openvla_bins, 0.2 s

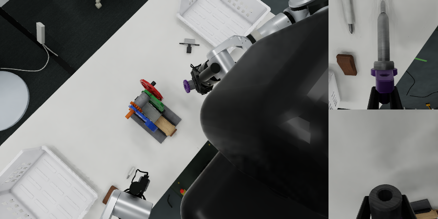R 145 -119 875, -18 13 98, 33 94 -6, 44. L -130 377 760, -12 41 91, 91 41 -6, 16. Camera 932, 0 -19 -98

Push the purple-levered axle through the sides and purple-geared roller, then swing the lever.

128 128 128 128 128 128 0 127 109 136 137 156 137 0
